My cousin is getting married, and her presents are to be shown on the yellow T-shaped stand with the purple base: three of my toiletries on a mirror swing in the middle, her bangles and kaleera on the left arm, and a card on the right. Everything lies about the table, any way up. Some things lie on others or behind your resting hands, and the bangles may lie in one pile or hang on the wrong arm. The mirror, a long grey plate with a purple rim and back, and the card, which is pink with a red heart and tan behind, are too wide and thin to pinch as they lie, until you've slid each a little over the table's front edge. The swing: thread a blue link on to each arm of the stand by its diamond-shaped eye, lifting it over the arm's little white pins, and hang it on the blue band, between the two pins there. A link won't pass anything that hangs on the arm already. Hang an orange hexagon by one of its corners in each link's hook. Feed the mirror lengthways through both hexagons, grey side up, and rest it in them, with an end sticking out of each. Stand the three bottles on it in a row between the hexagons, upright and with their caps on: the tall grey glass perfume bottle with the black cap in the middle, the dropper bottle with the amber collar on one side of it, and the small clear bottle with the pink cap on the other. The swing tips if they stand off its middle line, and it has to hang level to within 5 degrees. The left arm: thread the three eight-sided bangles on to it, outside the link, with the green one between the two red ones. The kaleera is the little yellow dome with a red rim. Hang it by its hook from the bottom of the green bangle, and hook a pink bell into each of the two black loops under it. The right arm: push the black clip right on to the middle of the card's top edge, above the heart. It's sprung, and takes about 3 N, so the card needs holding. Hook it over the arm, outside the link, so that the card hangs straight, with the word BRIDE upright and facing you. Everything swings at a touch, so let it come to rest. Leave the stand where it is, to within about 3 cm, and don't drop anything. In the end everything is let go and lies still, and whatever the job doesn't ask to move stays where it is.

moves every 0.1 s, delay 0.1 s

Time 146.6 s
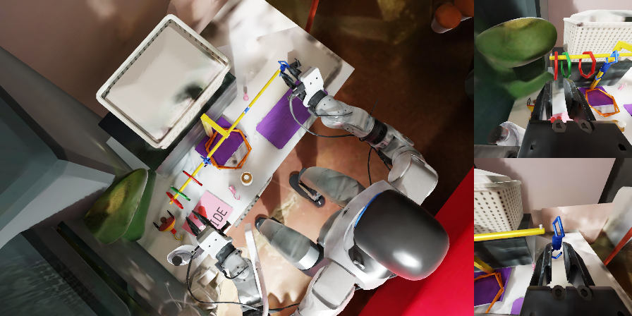C582 R528742343434520572574502568014e600742291 L470739248430522568570500572014e519714175

R491499487502504498490
R490500485
R487501482
R484500478
R479500472
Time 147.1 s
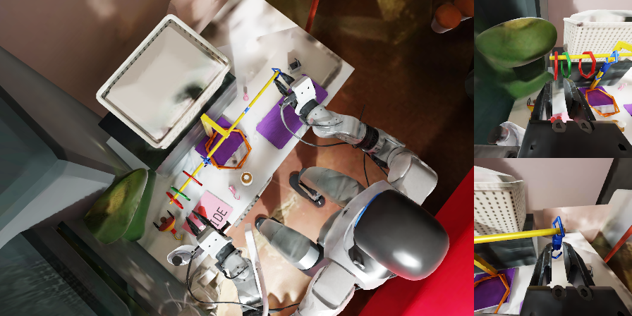C582 R524742337437519575576499565014e595743289 L470739248430522568570500572014e519714175

R477500469
R484501478
R486502480
R486502480
R484502478
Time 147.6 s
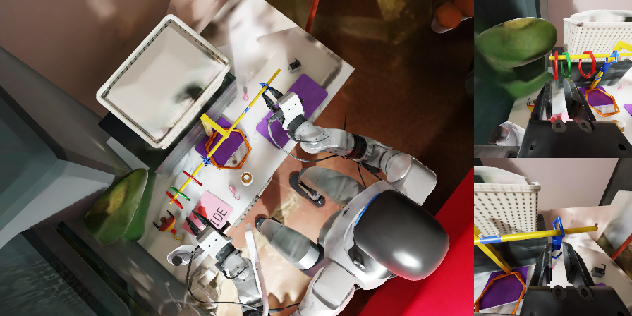C582 R516741327437519575576499565014e588745286 L470739248430522568570500572014e519714175

R490502486
R492503488
R492502488
R491502487
R492501489
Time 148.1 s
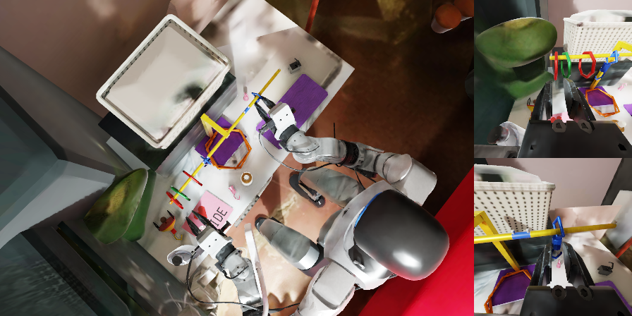C582 R512742321437519575576498565014e584746284 L470739248430522568570500572014e519714175

R493502490
R493501490
R493501490
R493500490
R495500492
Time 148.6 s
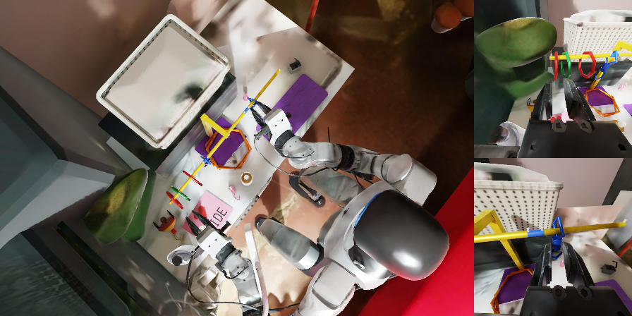C582 R509742318437519575576498564014e582746282 L470739248430522568570500572014e519714175

R497500495
R498500496
R498500496
R498500496
R498500496
R498500496
R499500498
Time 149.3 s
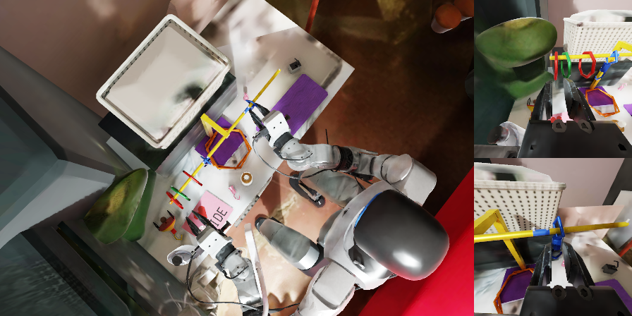C582 R508742317437519575576498565014e581746282 L470739248430522568570499572014e519714175

hold
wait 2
R496500495500499501490
R493500491499498501490
R492500489
R492501490
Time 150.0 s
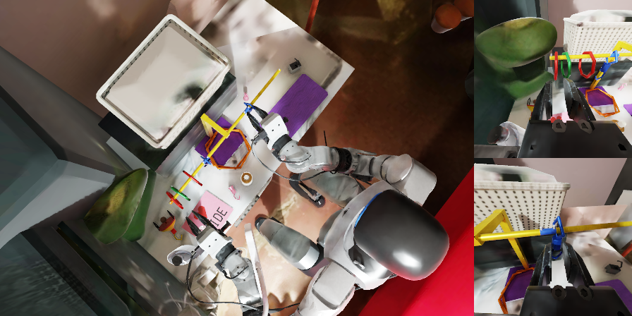C582 R507742315436519574575499566014e580746281 L470739248430522568570499572014e519714175

R495505493
R497508496
R499506498500500500521
R500505499500500500521
R500503499500500500515
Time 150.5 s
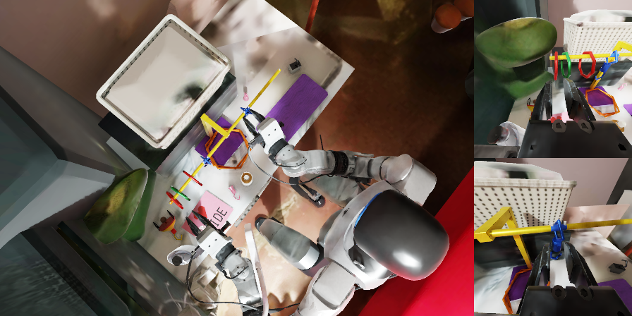C582 R505743313436518574575499566025e579746280 L470739248430522568570499572014e519714175

R500503499
R501503499
R500502498
R500502498
R507500492499498500500
R512499487
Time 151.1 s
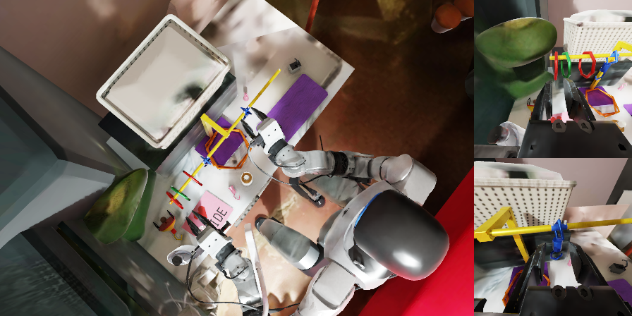C582 R505743313436518574575499566033e579746279 L470739248430522568570499572014e519714175

R511498488
R510498490500494500500
R511499492500490499500
R511500491500488499500
R506499491499491500500
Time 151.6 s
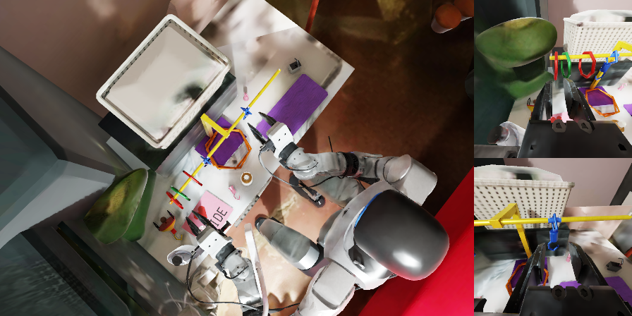C582 R510743309430518569570498571033e585747280 L470739248430522568570499572014e519714175

R505500493499493500500
R506501493498493500500
R508502494499492500500
R508501494499492500500
R508500495499492500500
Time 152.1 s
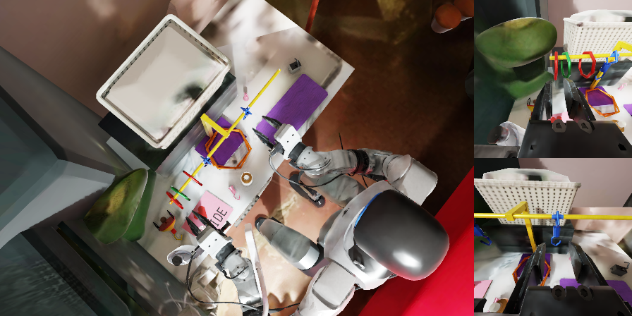C582 R513743306423518561561498579033e591747282 L470739248430522568570499572014e519714175

R505499496498495500500
R503500498
R502501500
R501502500
R502502500
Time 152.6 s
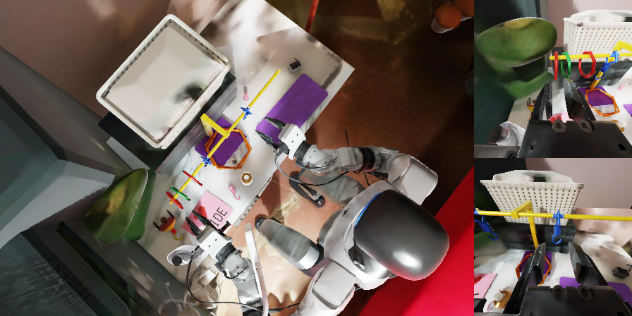C582 R514742305419518556557499582033e594746283 L470739248430522568570499572014e519714175

R502502500
R502502500
R502502500
R502502500
R501502501
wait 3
R510506507499497499487 L510507510497501498511
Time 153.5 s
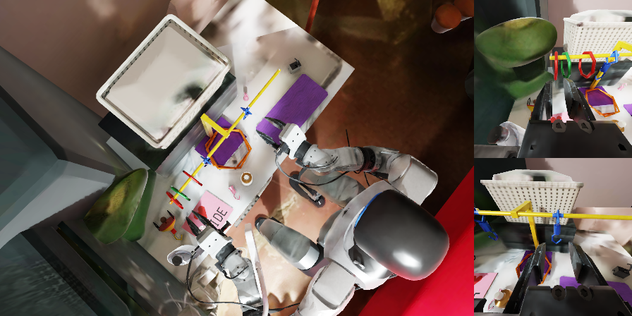C582 R514742306419519556557499582033e596746283 L470739248430522568570499572014e519715175

R520510513499494498487 L520513519494503496510
R526510518499492498492 L528518526492505494506
R515502512499495500500 L521517516493504495500
R515502513499495500500 L521517517494503495500
R519505515498493500500 L523519520494503495500
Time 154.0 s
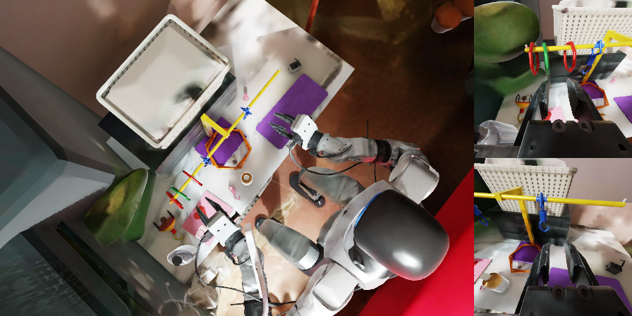C582 R522747310416524549550498587020e607742286 L477743255434530569572500569024e516720179

R526510520499492498500 L528520527493504495500
R526509521499492499500 L528523526492504496500
R525508522499493499500 L528522526493503497500
R526508522499493499500 L527522526494503497500
R518504517500496499500 L519516518495502499500
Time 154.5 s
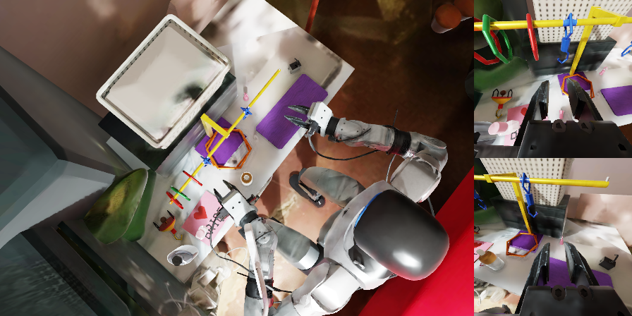C582 R533753317411529536538500593020e618735287 L489751268440540570575498566024e514730189

R519505518500496499500 L517516518495502500500
R522507520499494499500 L520516522496502500500
R529511525499493497500 L524518528497502500500
R520505519500496499500 L516513518497501501500
R511500512 L516513518497502501500
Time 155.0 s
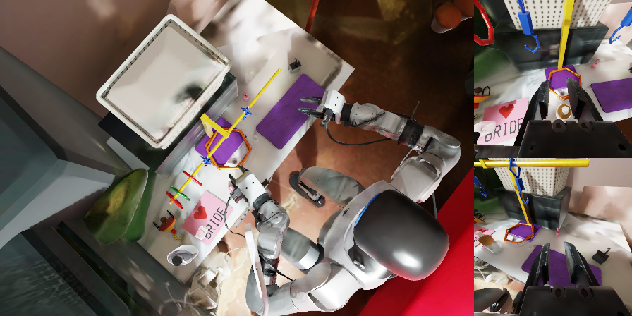C582 R542757323409532526528501596020e623730288 L498758278443545569577499564024e515739201

R505498507 L518514523497502500500
R504499506 L524517530498503499500
R504499506 L517513521498502501500
R503499506 L514517521496503500500
R503498505 L513518525496504499500
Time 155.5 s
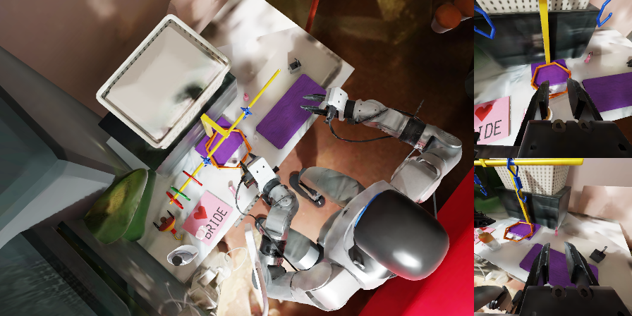C582 R543757324408532525527501596020e623730288 L505765287445549567577500563024e519744211

R503499505 L513520527496505498500
R503498505 L509514518497504499500
R503498505 L504512514497504499500
R503498505 L502510514497505498500
R503498505 L501510514497505497500
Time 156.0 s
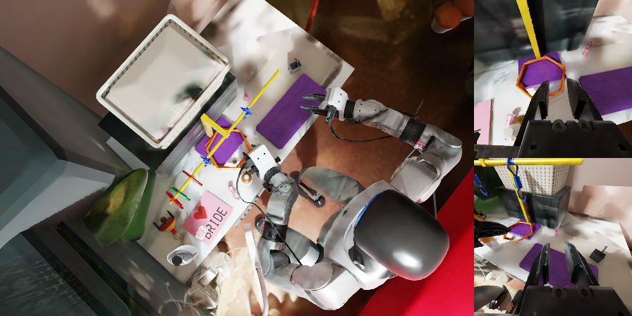C582 R543757324408532525527501596020e623730288 L507773294449555566579501561024e521745219

R503498505 L502510512497505497500
R502499504 L503507510497504497500
R501499503 L504505510498504498500
R501500502 L504504510499503498500
R501500502 L504504509499503498500
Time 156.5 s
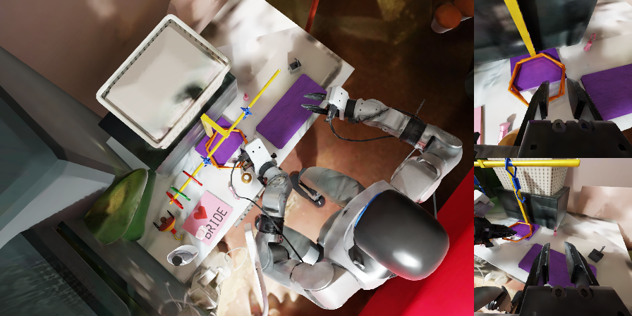C582 R544757325409531526527501596020e623729288 L505778297453561564582502558024e520743222

R501500502 L504503510499504499500
R501500502 L504501509500504499500
R501500502 L505499507500503499500
L505497506
L506495506
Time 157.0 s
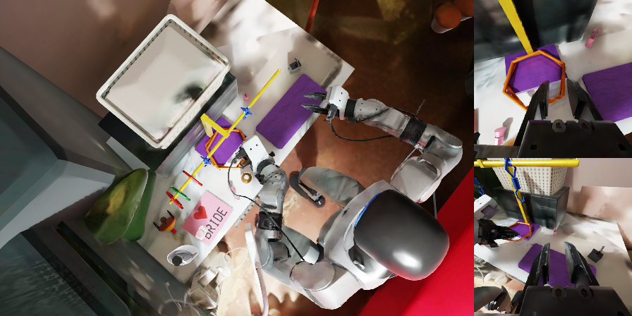C582 R544757325409532526528501596020e623729288 L505781298455563563582501557024e520743224

L505495506
L505495506
L505495507
L505494507
L505494506
L506494506
L506495506502502501500
L506495506502502501500
L506495506502502501500
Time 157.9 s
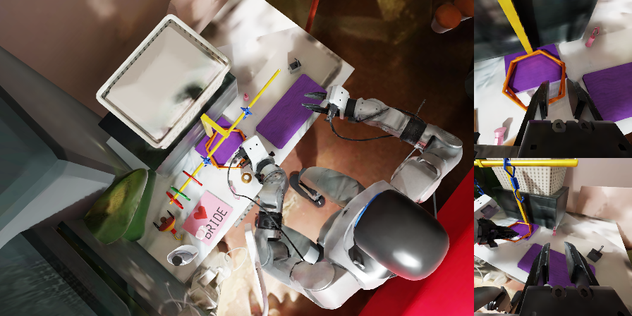C582 R544757326409532526528501596020e623729288 L505781299456564563582501557024e520743224

L507495506501503500500
L507496505501503500500
L506496505
L506495506502502500500
L505495506
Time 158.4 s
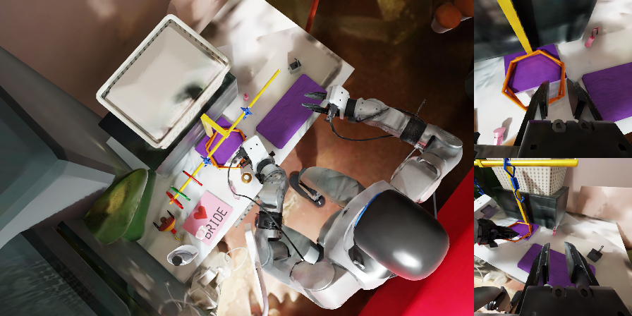C582 R544757326409532526528501596020e623729288 L505781299456564563582501557024e520743224

L505495505
L506495505
L505495505
L505495506501503501500
L506495506501503501500
L505495505
L505495505
L506495506
L505495506
L505495505
L506495506
L505495506
L505495506
L506495506
L505495505
L506495505
L506495506
L506495506
L506495506
L506495506
L506495506
L505496504
L503497503
L502498502
hold
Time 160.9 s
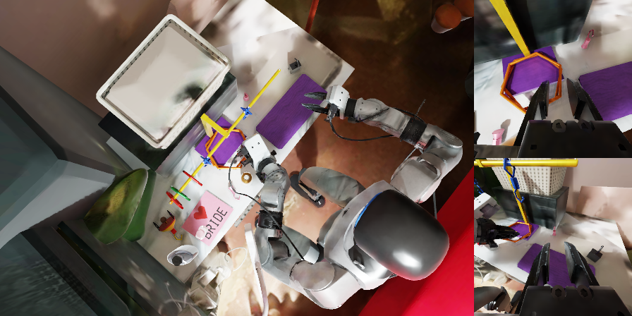C582 R544757326409532526528501596020e623729288 L506780300457563564583501555024e520743225

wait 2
L499505509
L496511515
L494511512
L491511508
L493510508
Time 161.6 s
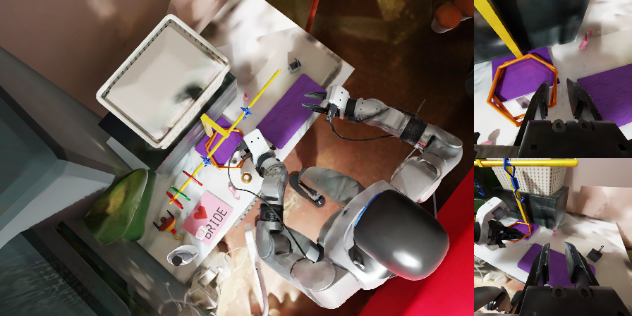C582 R544757326409532526528501596020e623729288 L506783304458563565584500554024e521742229

L494507507
L494508504
L495508503
L497506502
L497506501
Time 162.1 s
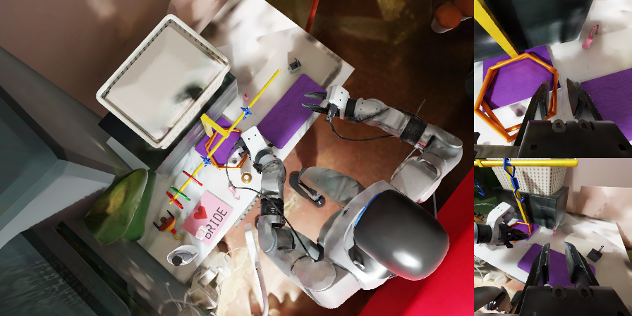C582 R544757326409532526528501596020e623729288 L504786306458564564584500555024e523741232

L497506501
L498506501
L497506501
L498506502
L498506501
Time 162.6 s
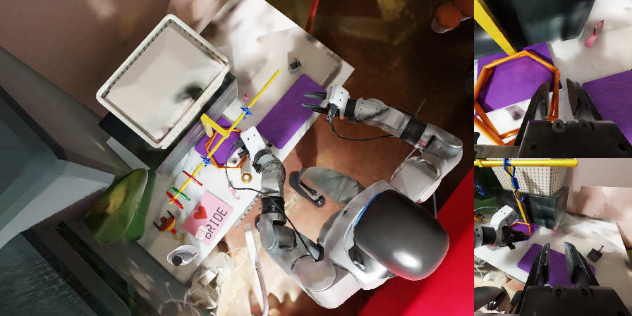C582 R544757326409532526528501596020e623729288 L504788307457563565583499555024e524741234

L498506498
L499505497
L500505496
L500505496
L500505496
L500505496
L500505496
L500505496
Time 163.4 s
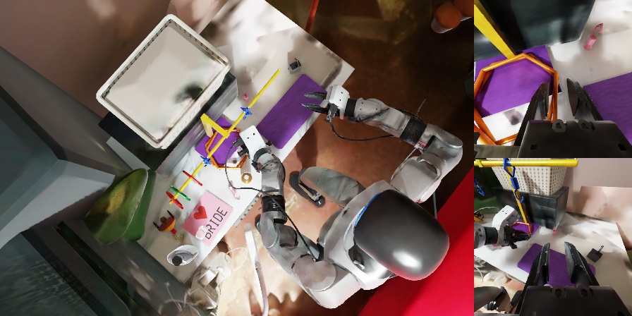C582 R544757326409532526528501596020e623729288 L503788308457562566583499555025e525741235

L500505497
L499504497
L499499497
L500494497
L501494498
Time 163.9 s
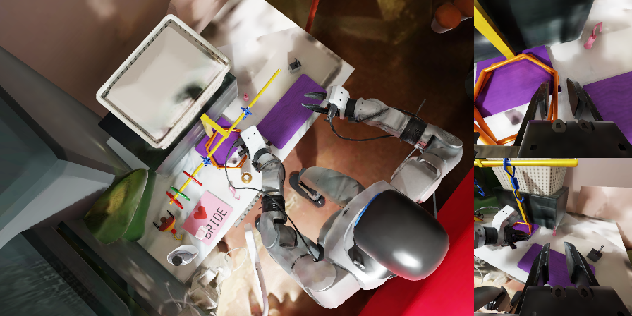C582 R544757326409532526528501596020e623729288 L503789308457562565584502554025e524741234

L501495501
L501495504503499498500
L500495504503499498500
L500495504503499499476
L500495504503499499476
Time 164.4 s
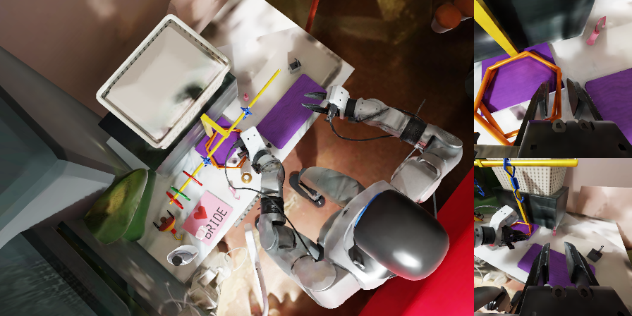C582 R544757326409532526528501596020e623729288 L503788306457564564584503554018e524741233

L499495503502499499490
L500496503
L500496503
L500496503
L501490502
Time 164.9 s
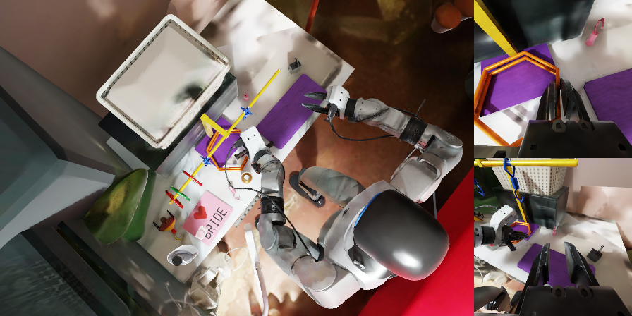C582 R544757326409532526528501596020e623729288 L503788306457563564584502554006e523741233

L502485501
L505480501503499499496
L507478500503499499496
L506484501503499500496
L503489503
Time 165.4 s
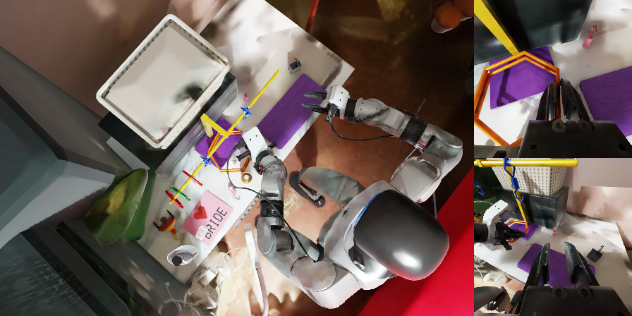C582 R544757326409532526528501596020e623729288 L505784305457564564584502554006e522742231

L500493504
L500494504
L500494504
L500494504
L500495504
L500496503
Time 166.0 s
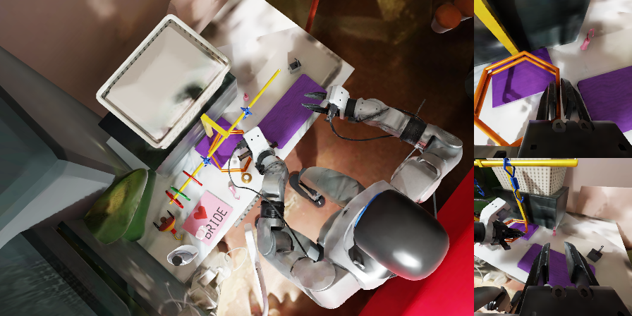C582 R544757326409532526528501596020e623729288 L505783305456563564584502555006e522742231

L500497502
L500498501
L500498501
L499498501
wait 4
L497505503
L495512505
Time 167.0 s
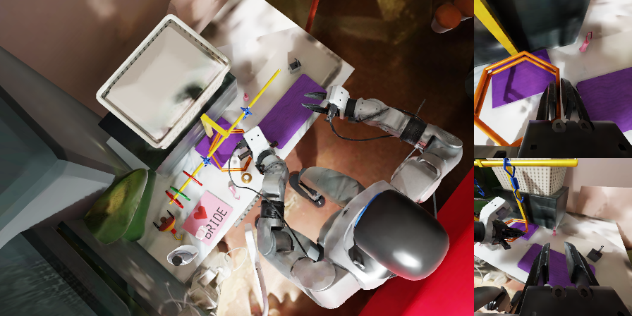C582 R544757326409532526528501596020e623729288 L505782306457563565583501555006e522742231

L495516503
L496515501
L497508500500501501514
L499504500500501501512
L500502500499501501507
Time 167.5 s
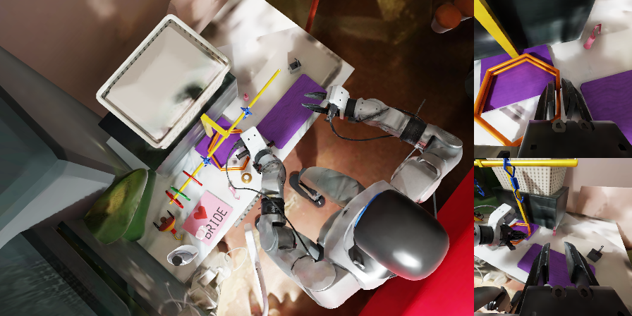C582 R544757326409532526528501596020e623729288 L504787307457563565583499556013e524742233

L500502499
hold
hold
L501499500
L501497500
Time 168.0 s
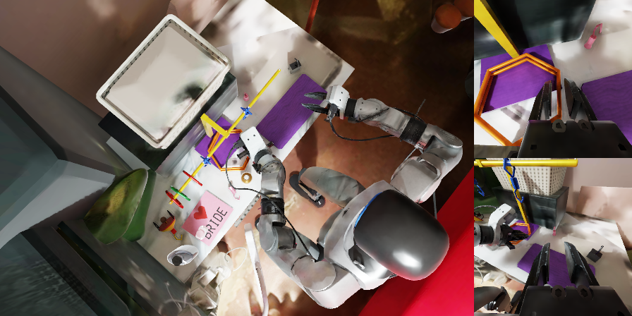C582 R544757326409532526528501596020e623729288 L504787307457563565583499556017e524742233

L501497500
hold
hold
hold
hold
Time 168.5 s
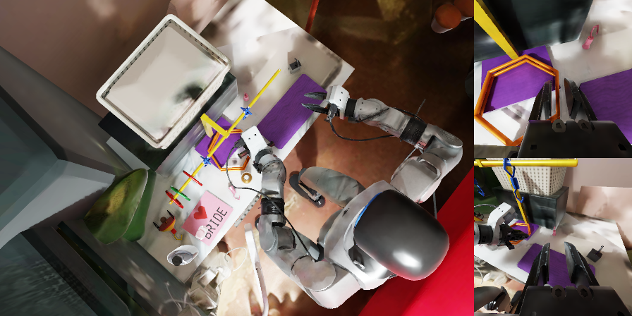C582 R544757326409532526528501596020e623729288 L504786307457563565583500555017e523742233

hold
L500500500500500500484
L500500500500500500484
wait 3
L501495500
L502490499
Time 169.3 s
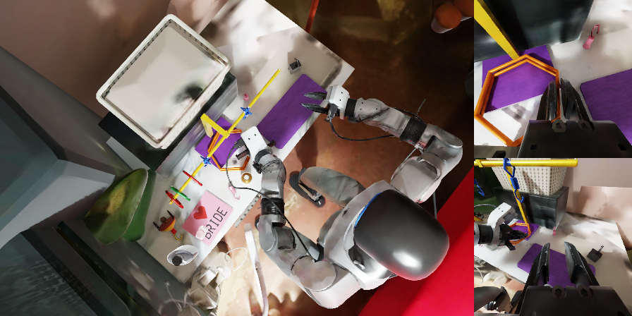C582 R544757326409532526528501596020e623729288 L504786306457563565583500555005e523742232

L504486498
L506485497
L505490498
L504496499
L502501499
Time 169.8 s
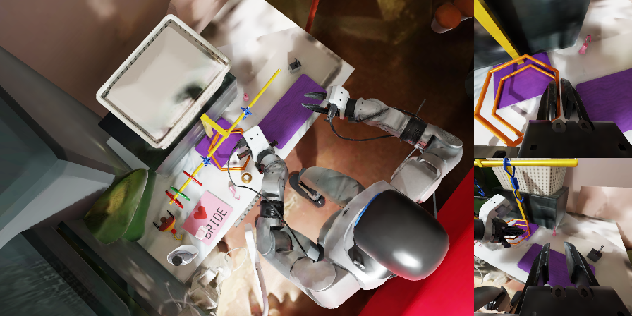C582 R544757326409532526528501596020e623729288 L505781306457562565584501555005e522741231

hold
hold
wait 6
L498506502
L495512504
L494514503
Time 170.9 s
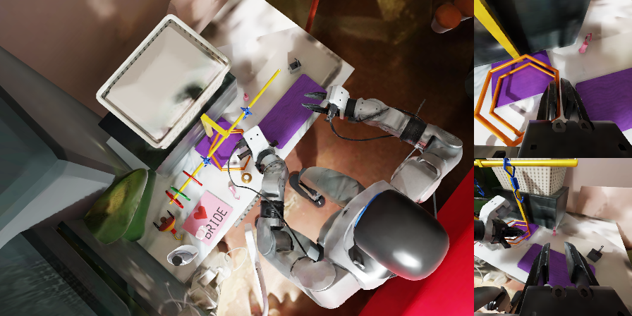C582 R544757326409532526528501596020e623729288 L505783306458564564583499555005e522742231

L494512502
L497506502501501503514
L498502502501501503510
L499500501500501502506
hold
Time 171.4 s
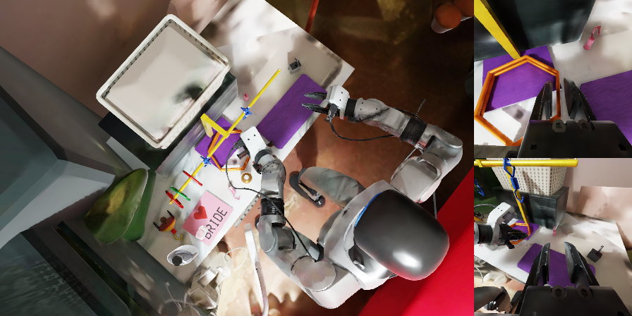C582 R544757326409532526528501596020e623729288 L504786306457563565583499556015e523742232

hold
hold
L500502500
L500503501
hold
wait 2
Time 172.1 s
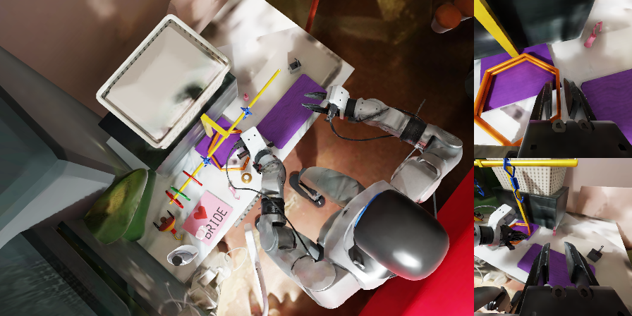C582 R544757326409532526528501596020e623729288 L504787306457564564583500556015e524742233

hold
hold
hold
L500499500500500500486
L500499500500500500486
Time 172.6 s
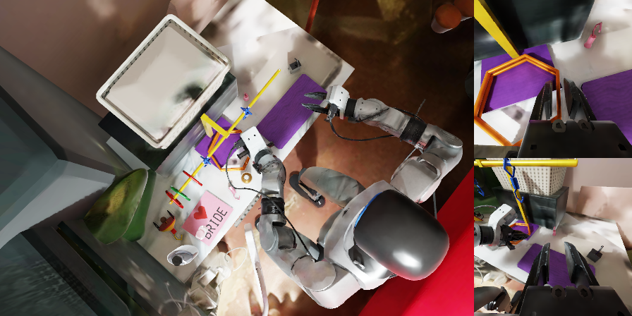C582 R544757326409532526528501596020e623729288 L504787307457563565583500555010e524742233

hold
hold
hold
L501495499
L502490498
L504486497
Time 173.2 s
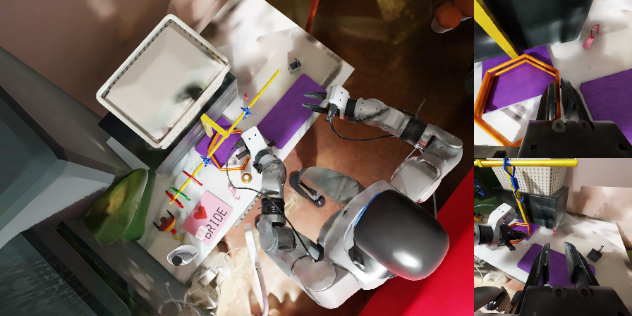C582 R544757326409532526528501596020e623729288 L504786307457563565584501555006e523742233

L505485496
L504491497
L503497498
L501501498
L500501498
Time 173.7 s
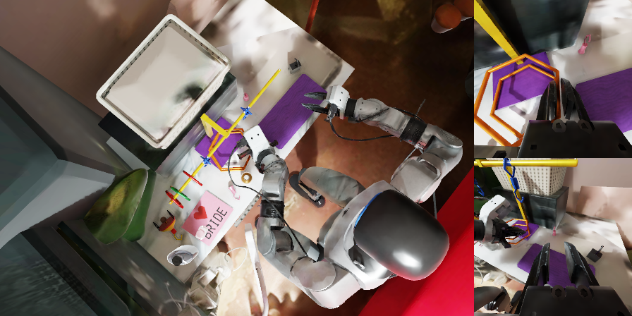C582 R544757326409532526528501596020e623729288 L505781306457562565584502554006e522741231

L500502498
L500502498
L500502498
L500502498
L500502498
L500502498
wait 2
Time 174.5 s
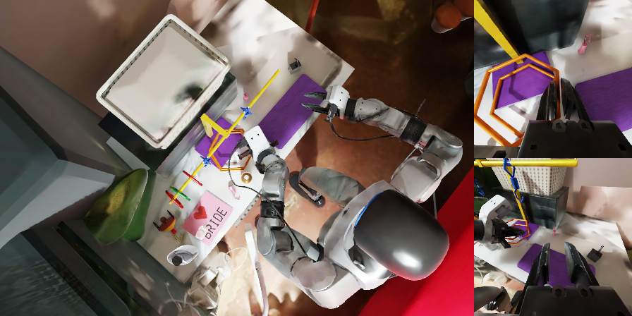C582 R544757326409532526528501596020e623729288 L505781306457562565584501555006e522742231

hold
hold
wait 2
L505487501503502499496
L510473502505503498496
L514464502507504497496
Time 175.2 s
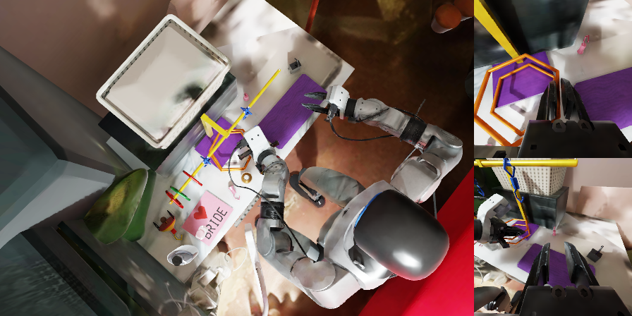C582 R544757326409532526528501596020e623729288 L506779306458562566584499554006e521742230

L516464501507505496496
L513464496509503496496
L511465492510502496496
L509464486512501496496
L508463481514500497496
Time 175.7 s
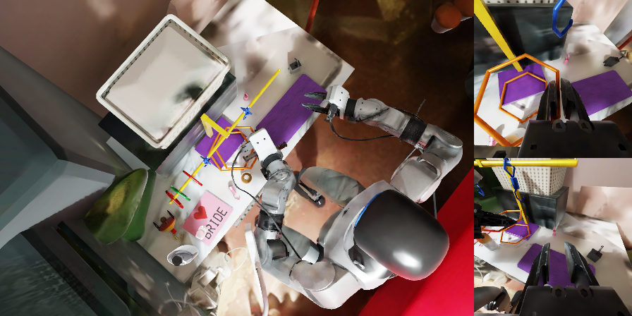C582 R544757326409532526528501596020e623729288 L511764304463555575586489550006e519742224

L506468480514499497496
L503472482514498497496
L501477483514499496496
L498481482515499496496
L496484480516499496496
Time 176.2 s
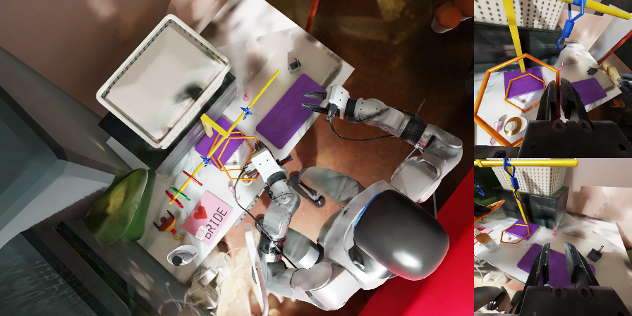C582 R544757326409532526528501596020e623729288 L513754294465543583584475548006e519744212

L494485480517499496496
L491488479519499496496
L489489478520499495496
L488492477520500495496
L487494478520500495496
